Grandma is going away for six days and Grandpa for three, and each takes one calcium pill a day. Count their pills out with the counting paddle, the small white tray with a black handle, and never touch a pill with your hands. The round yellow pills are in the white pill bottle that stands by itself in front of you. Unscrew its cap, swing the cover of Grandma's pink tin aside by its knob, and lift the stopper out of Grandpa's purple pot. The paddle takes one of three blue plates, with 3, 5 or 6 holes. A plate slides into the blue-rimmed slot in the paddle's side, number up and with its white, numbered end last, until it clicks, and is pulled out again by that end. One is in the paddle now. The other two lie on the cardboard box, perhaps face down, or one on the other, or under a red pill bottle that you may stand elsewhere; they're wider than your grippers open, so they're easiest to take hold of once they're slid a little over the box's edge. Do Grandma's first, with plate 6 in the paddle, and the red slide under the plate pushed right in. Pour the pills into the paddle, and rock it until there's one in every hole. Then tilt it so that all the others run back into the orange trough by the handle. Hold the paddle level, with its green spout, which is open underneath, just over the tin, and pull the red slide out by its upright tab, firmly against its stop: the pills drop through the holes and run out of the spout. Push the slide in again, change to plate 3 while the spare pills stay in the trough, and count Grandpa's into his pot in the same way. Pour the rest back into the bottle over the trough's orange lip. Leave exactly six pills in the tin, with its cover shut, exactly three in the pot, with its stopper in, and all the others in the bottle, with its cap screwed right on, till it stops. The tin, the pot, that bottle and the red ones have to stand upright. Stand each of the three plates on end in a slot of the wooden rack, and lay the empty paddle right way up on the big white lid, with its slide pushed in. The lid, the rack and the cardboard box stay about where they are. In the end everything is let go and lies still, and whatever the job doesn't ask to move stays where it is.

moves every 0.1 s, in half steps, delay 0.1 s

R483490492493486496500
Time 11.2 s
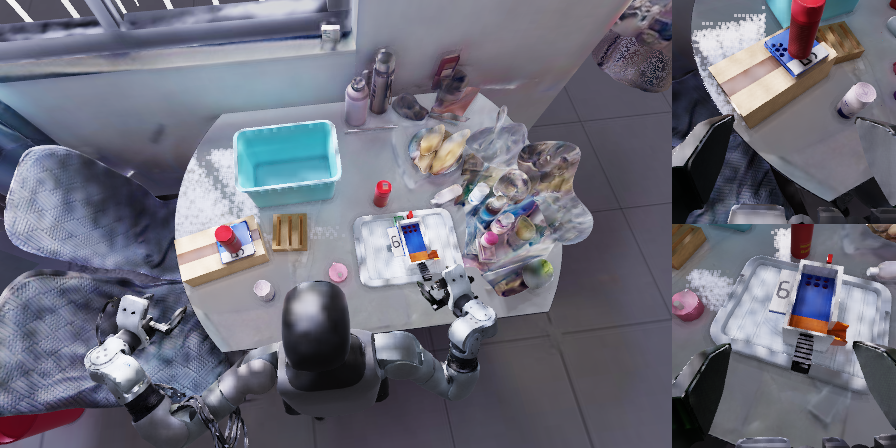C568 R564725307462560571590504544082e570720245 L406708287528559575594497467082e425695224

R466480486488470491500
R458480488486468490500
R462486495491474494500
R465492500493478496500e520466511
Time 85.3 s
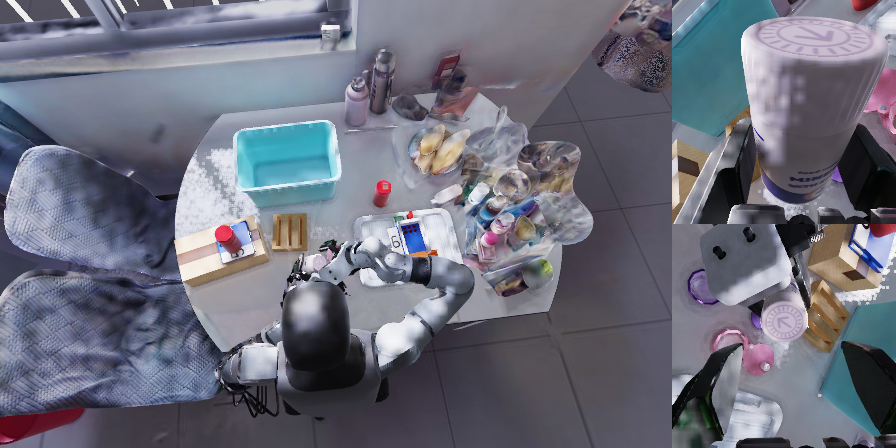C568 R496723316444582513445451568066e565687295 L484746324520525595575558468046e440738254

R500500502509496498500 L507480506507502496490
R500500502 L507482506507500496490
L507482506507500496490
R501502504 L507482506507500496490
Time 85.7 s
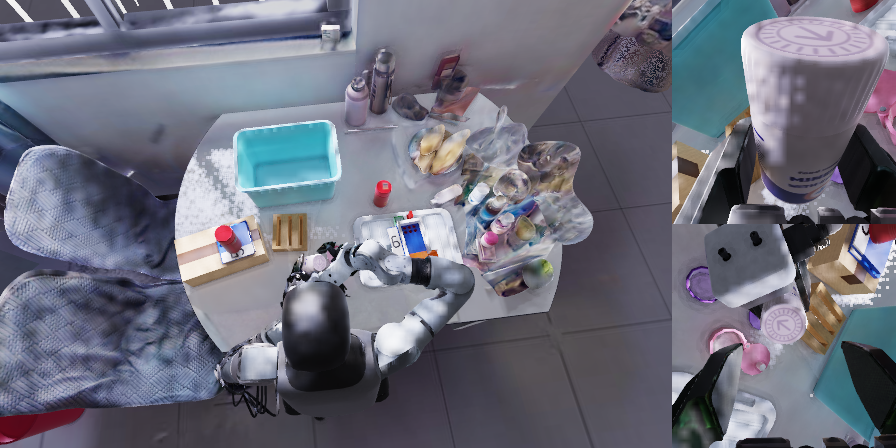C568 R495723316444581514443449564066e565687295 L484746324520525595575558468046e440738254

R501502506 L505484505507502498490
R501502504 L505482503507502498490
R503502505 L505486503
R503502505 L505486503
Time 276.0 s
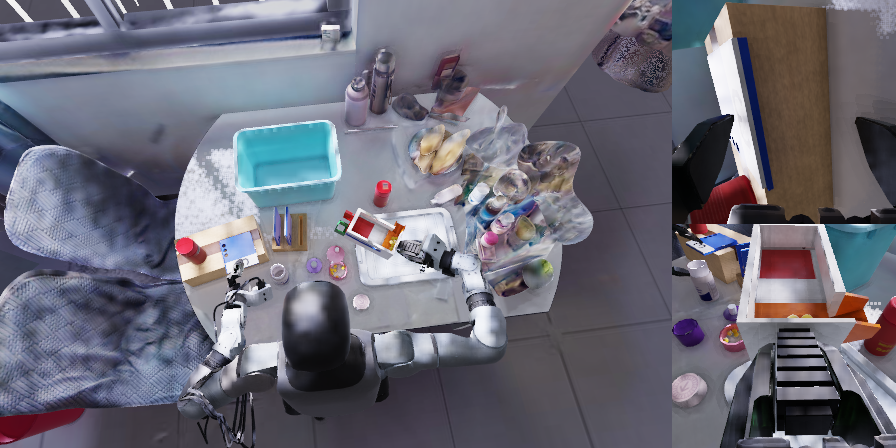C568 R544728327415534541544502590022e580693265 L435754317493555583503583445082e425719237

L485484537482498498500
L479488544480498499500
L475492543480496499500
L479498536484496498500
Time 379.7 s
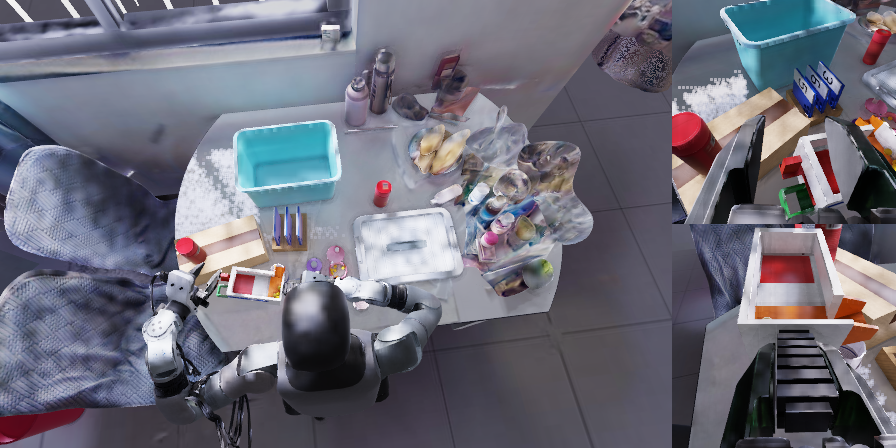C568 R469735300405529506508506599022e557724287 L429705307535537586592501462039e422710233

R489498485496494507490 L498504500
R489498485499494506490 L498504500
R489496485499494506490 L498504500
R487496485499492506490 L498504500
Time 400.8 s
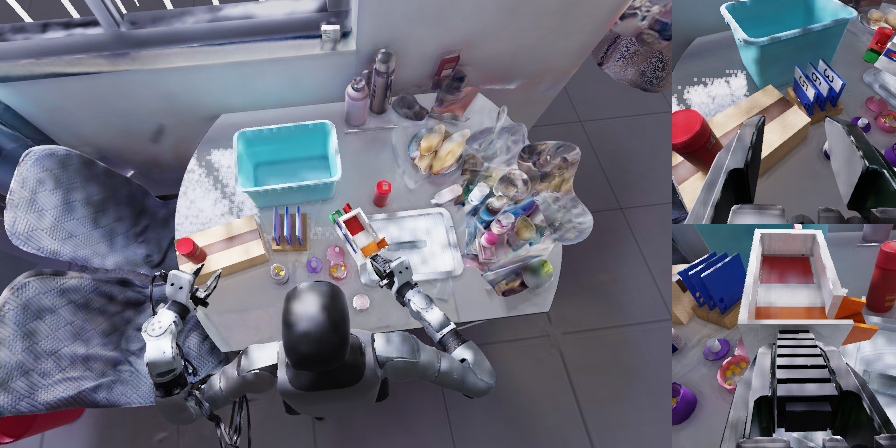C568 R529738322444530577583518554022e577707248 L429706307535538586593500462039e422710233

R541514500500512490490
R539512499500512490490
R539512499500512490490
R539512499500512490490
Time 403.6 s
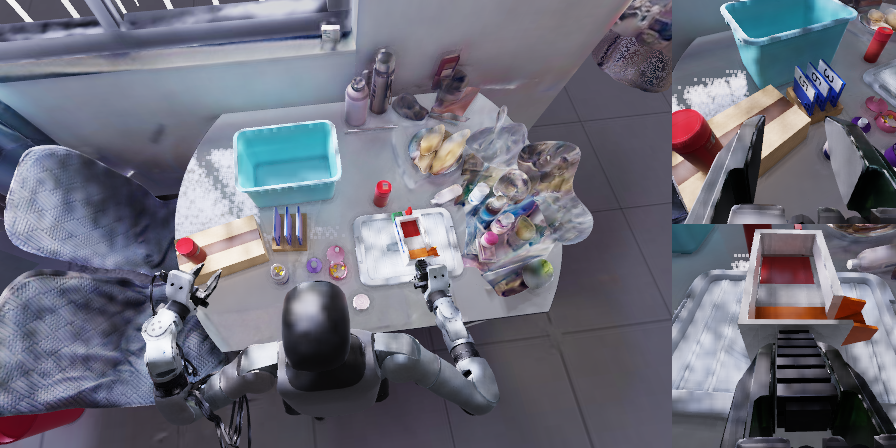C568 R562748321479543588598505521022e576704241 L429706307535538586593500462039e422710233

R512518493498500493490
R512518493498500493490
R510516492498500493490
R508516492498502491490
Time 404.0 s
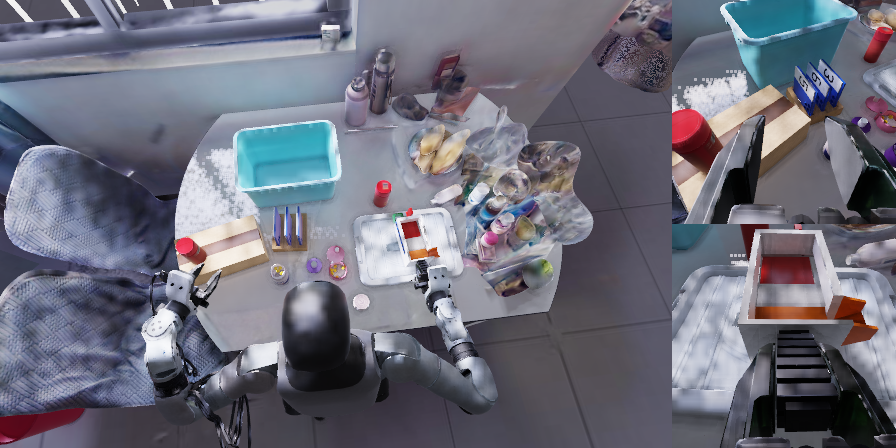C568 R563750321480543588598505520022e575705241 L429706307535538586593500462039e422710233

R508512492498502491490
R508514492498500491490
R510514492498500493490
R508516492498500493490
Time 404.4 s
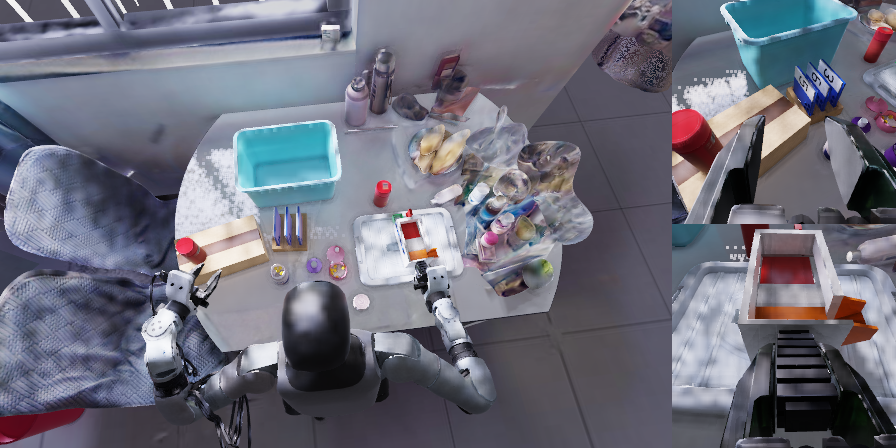C568 R563751321480543588598504520022e575706241 L429706307535538586593500462039e422710233

R506516491498500493490
R506516493499500494490
R506516491499500494490
R506514491498500491490
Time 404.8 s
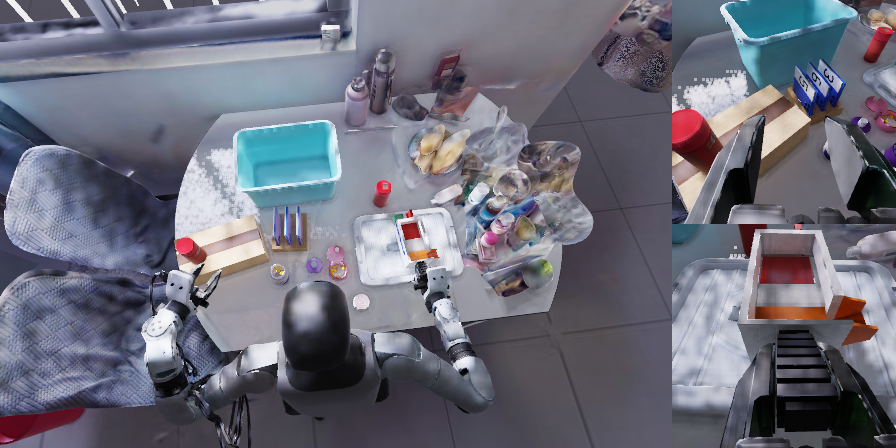C568 R563753321481543588598505519022e575708241 L429706307535538586593500462039e422710233

R506510491498498491490
R506510491496498493490
R506508491496500493490
R506508491496500493490
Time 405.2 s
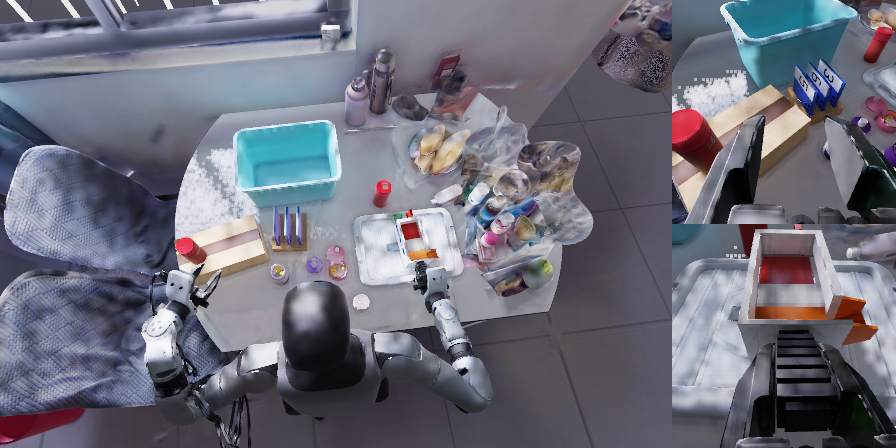C568 R563753322481542589598504520022e574708241 L429706307535538586593500462039e422710233

R507510489496500493490
R507510489498500493490
R509510490498500493490
R509510490496500493490
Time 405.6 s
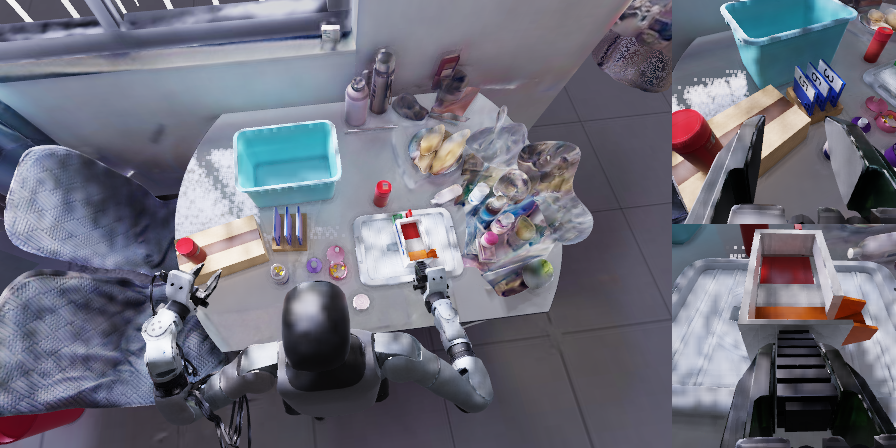C568 R563753321480542589598504520022e575708241 L429706307535538586593500462039e422710233

R508508492496500493490
R506508491496500493490
R506508491496500493490
R506508491496500493490
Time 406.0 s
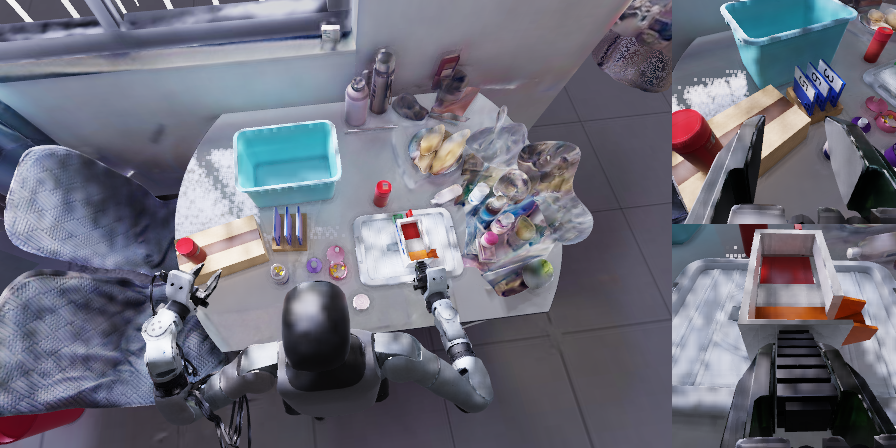C568 R563753321480542589598504520022e575708241 L429706307535538586593500462039e422710233

R507508489496500493490
R507510489496500493490
R507510489498500493490
R509510490498500493490
R509510490496500493490
R508508492496500491490
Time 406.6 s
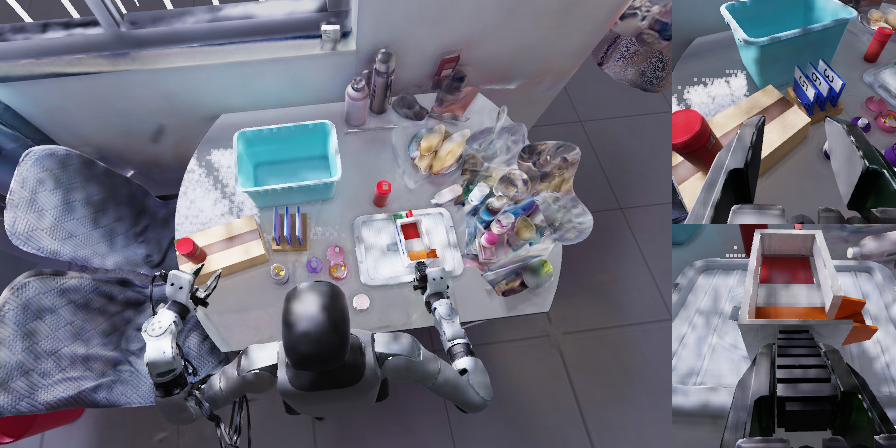C568 R563753321481542589598505519022e574708241 L429706307535538586593500462039e422710233

R508508492496500491490
R506508491496500493490
R506508491496500493490
R506508491496500493490
R507508489496498493490
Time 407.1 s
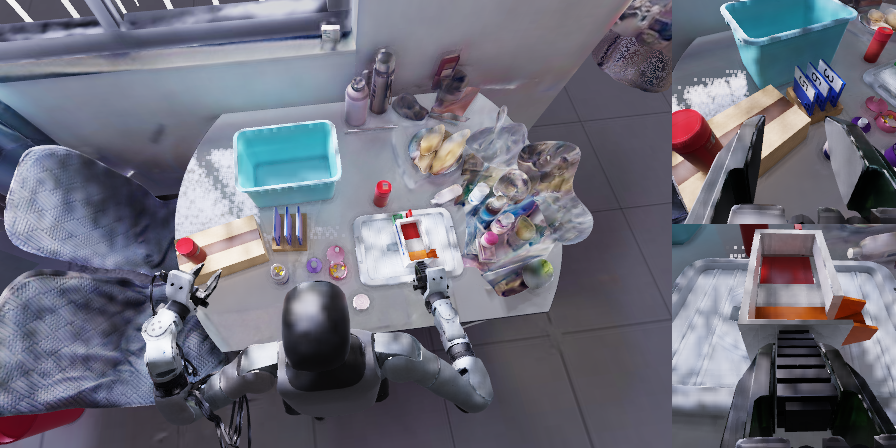C568 R563753321480542589598504520022e575708241 L429706307535538586593500462039e422710233

R507508489496498493490
R509510490498500493490
R508512492498500493490
R509516490496500493490
R509516490496500491490
R507516489496500491490
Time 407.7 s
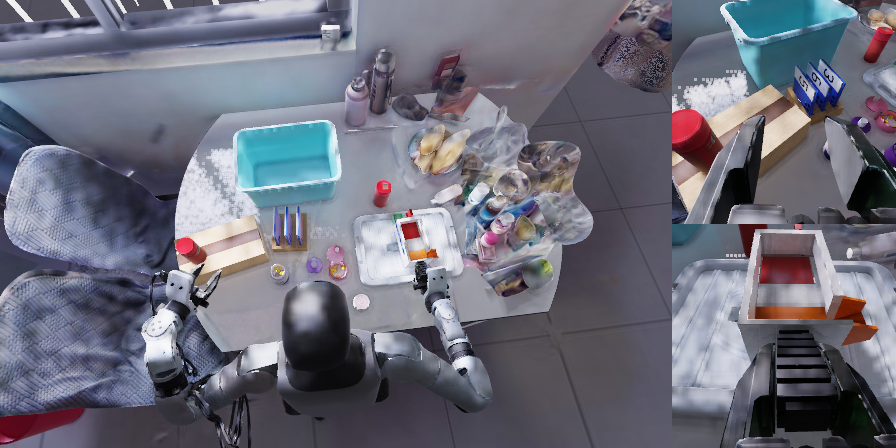C568 R563753322480542589598504520022e574709241 L429706307535538586593500462039e422710233

R507514489496500493490
R507514487496500493490
R507514487496500493490
R507514487494500492490
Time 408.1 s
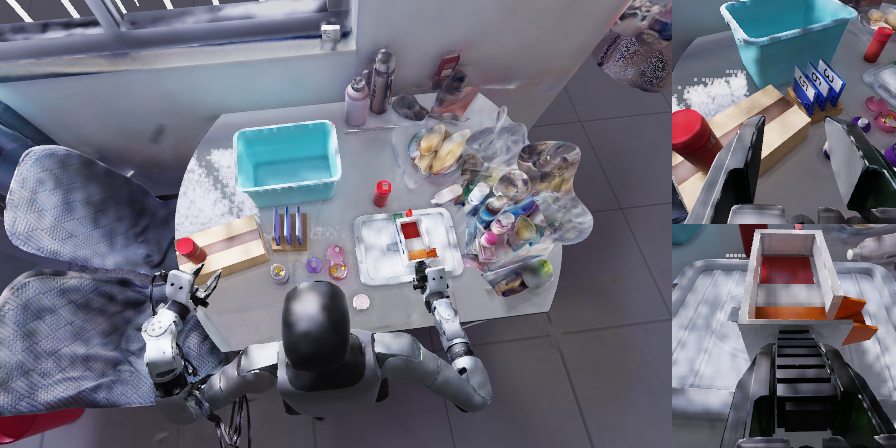C568 R563754322480541589598504520022e574709241 L429706307535538586593500462039e422710233

R507514487494500492490
R507514487494500492490
R507514487494500492490
R507514487493500494490
R507514487493500494490
R507514487494500492490
R507514487494500492490
R507514487494500492490
R507514487494500492490
R507514487494500492490
R507514487494500492490
R507514487494500492490
R507514487494500492490
R505512489495500495490
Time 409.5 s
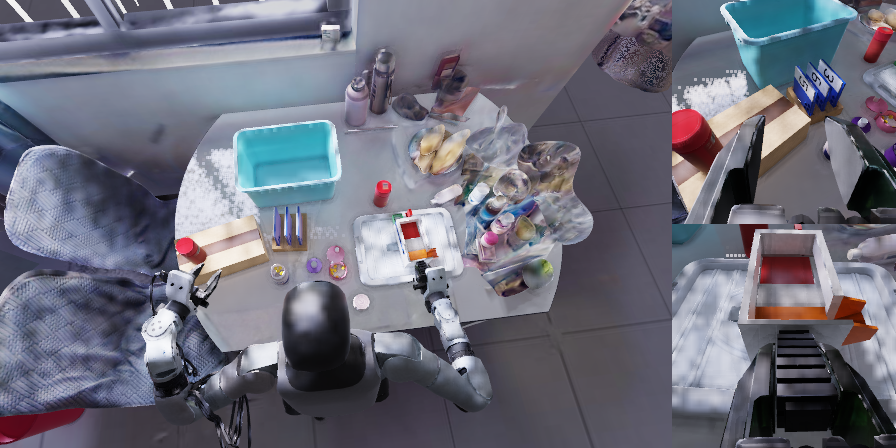C568 R563754322480541589598503520022e574709242 L429706307535538586593500462039e422710233

R504512491
R504510491
R504510491
R504510493
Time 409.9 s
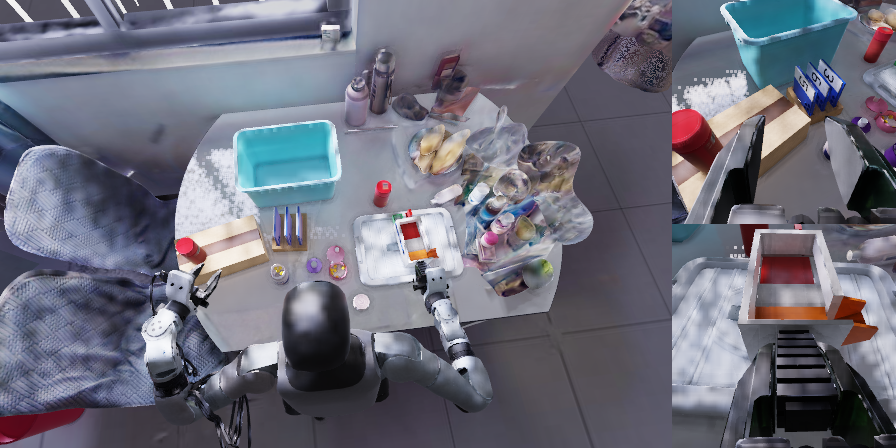C568 R563754322481541589598502520022e574709241 L429706307535538586593500462039e422710233

R504510493
R504510493
R504510493496500499529 L504510499500502500500
R504510493496500499529 L508522500502504499500
R504510493496500499524 L513530499502506499500
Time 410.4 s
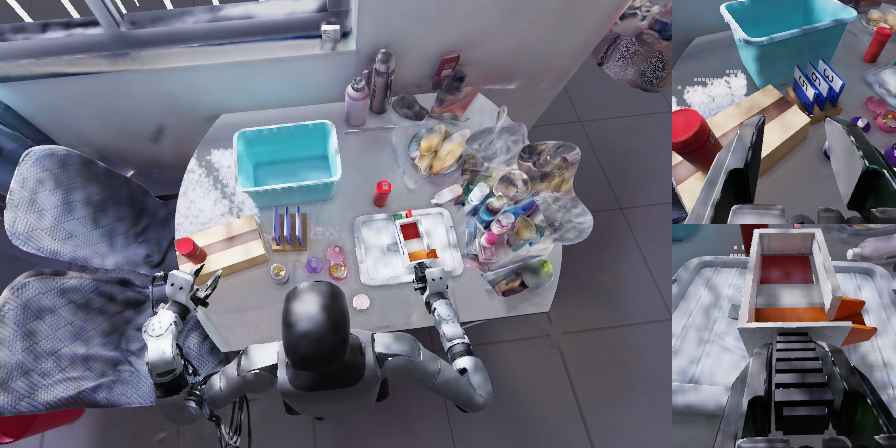C568 R563754321481542589598502520035e574709241 L429706307535538586592500462039e423710233

R503508495496502499506 L515532499504508499500
R503508495 L515532499504508501500
R501506494 L515532499504506501500
R501506496 L515532499504506501500
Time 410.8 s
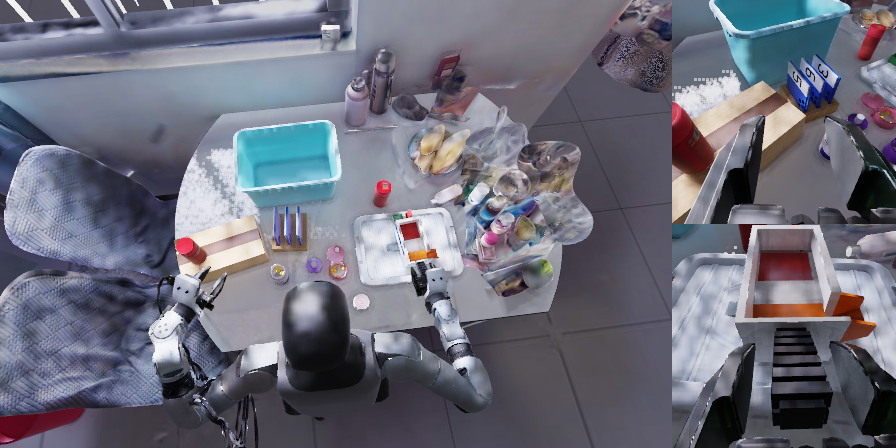C568 R564754321481543589598502520050e574709241 L431712306539536585591499459039e425715231

R501504496 L512526501504506501500
R501504496 L512524501504506501538
R501504496 L515526499502506500538
R500504498 L517530498502506500525
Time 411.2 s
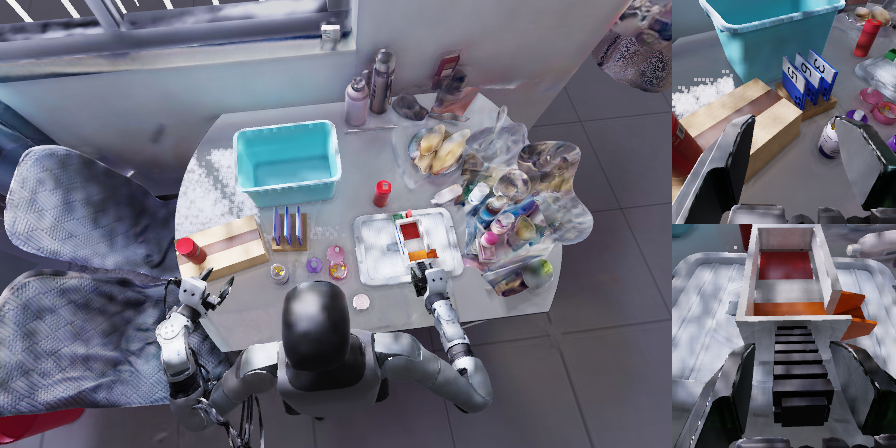C568 R563754321481543588598502520050e574709241 L433716306541534585590500456063e428718229

R500504498 L519532496504506501506
R500504498 L519532496504506501500
R501504496 L519532496504506501500
R501504496 L521532497502506500500
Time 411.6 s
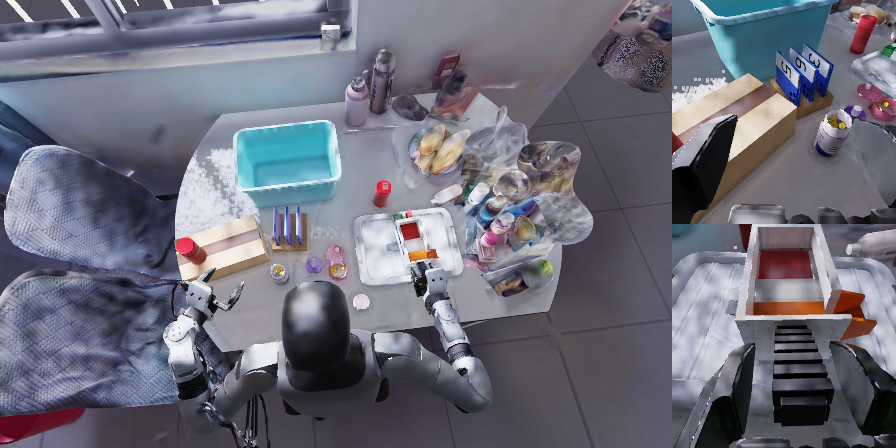C568 R564755321481543588598502520050e574708241 L435722306543531585589501454078e431721227

L517526496
R502492492 L519524496502506500500
R503482486 L519524496502506499500
R503468488502498499500 L519528496502506499500
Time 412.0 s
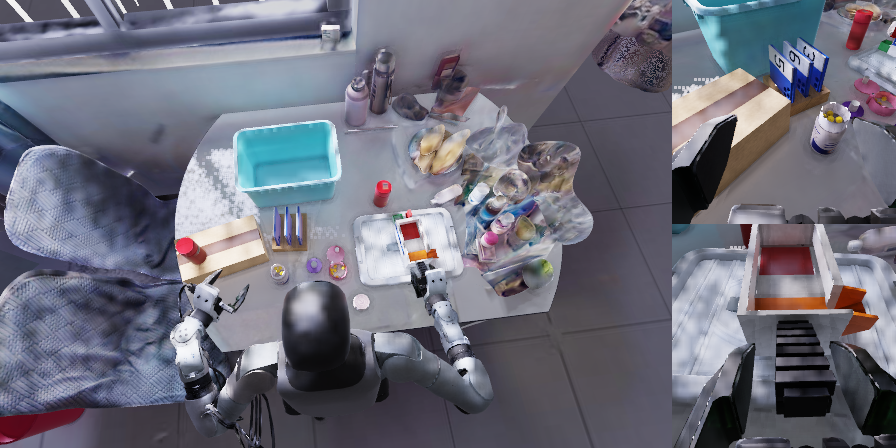C568 R563755319481544588598502520050e574707241 L438726305545530584588501453078e434723226

R502462492 L519530496
R502460492 L519530496502504500500
R502460490 L522528495502506499500
R502460492 L522528495504506499500
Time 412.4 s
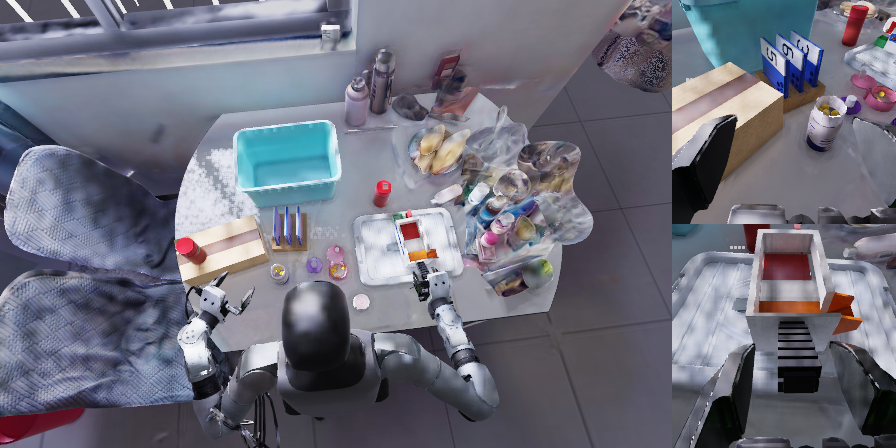C568 R564750316481545587598500521050e575702238 L440731305547529584587501451078e437726225

R502462492 L521528497502506499500
R493466504506496501500 L521528497
R484472515508492502500 L521528497502506499500
R478476521508490502500 L522528495502506499500
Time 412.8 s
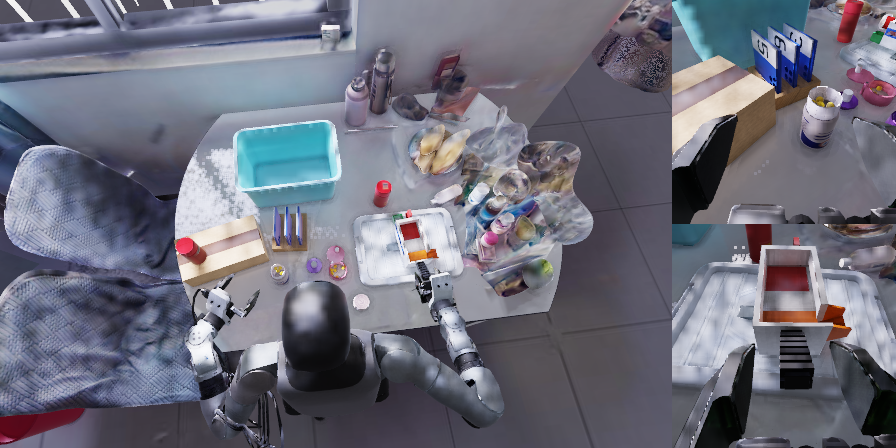C568 R564745315480543588598500522050e575698236 L443736304549527583586501449078e440728224

R478480521508490502500 L524528495502506499500
R478482521506490501500 L526526496502506499500
R479484520506492499500 L524526495502504499500
R477486519504492501500 L523528497502506499500
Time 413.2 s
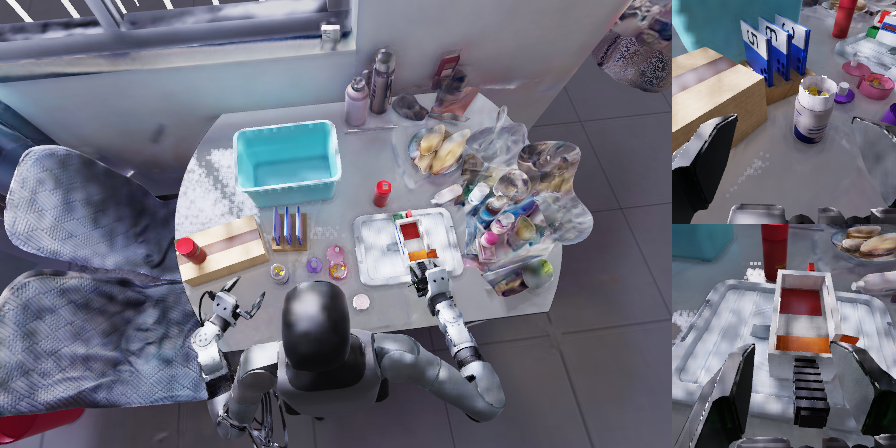C568 R559741319474539588596499529050e576698239 L446741304550526582585501448078e443729224

R477486517504492501500 L523524497502506499500
R478492515502490499500 L523526497502506499500
R478496515502490499500 L525524498505504497500
R475498517503490497500 L525526498505504497500
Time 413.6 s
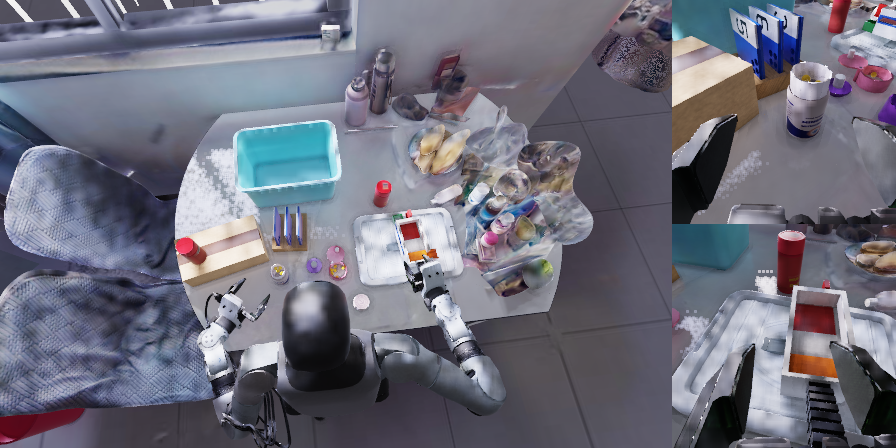C568 R555739322468536588594498535050e577699242 L448746303552525582585501447078e446731224

R475500517503490495500 L527526498503506497500
R476500515501490494500 L527528498503506497500
R474500514501490494500 L527526498503506497500
R473500516501490494500 L527526498503506497500
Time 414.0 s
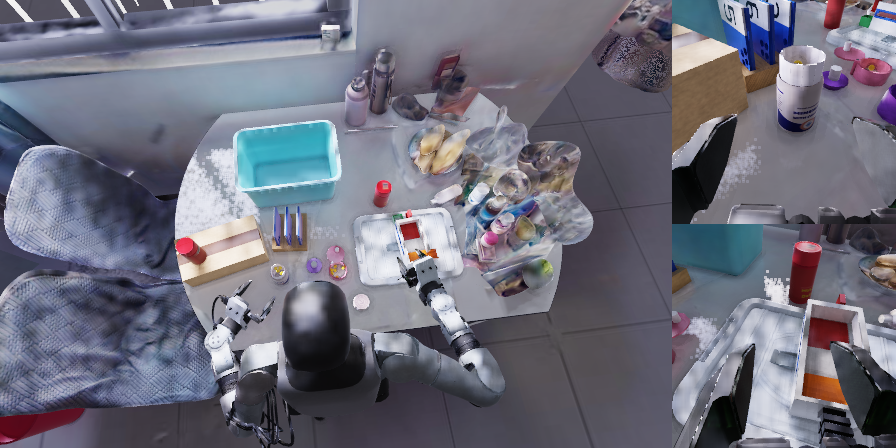C568 R550738326463535586591495541050e578700245 L451751303553524581584500445078e449733225

R479500511501492496500 L523520499502506499500
R479504511499490494485 L516510500
R475506510500488492485 L512500501
R472506514500486490491 L510496500
